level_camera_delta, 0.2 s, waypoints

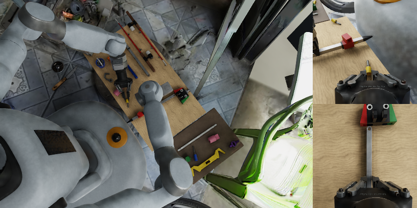R -3 1245 256, 4 100 3, 52 0 -85, 12. L -145 1256 291, 11 70 -70, -99 0 -15, 12. Camera 1424, 0 98 21, 100 0 0

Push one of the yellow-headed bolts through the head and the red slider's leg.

R500500500500500500488 L501487500501500499488
